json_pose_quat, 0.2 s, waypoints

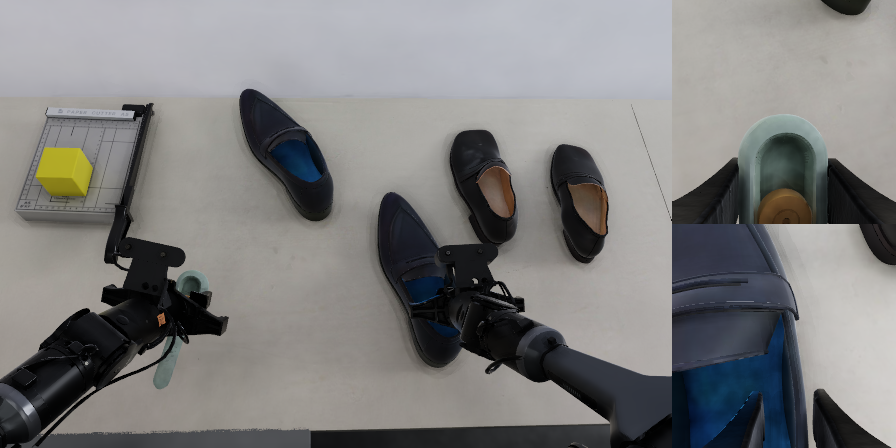R 271 -224 66, 48 -3 -87, 2 -100 5, 27. L 257 173 146, 55 -22 -81, -31 -95 4, 42. Camera -11 3 859, 47 -5 -88, -4 -100 4
{"right": {"position": [0.271, -0.224, 0.066], "rotation": [0.021, 0.968, 0.014, 0.249], "gripper": 0.027}, "left": {"position": [0.257, 0.173, 0.146], "rotation": [0.068, 0.939, -0.145, 0.305], "gripper": 0.042}}

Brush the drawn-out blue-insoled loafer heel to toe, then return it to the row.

{"right": {"position": [0.271, -0.226, 0.066], "rotation": [0.022, 0.968, 0.010, 0.249], "gripper": 0.000}, "left": {"rotation": [0.067, 0.939, -0.145, 0.304], "gripper": 0.000}}
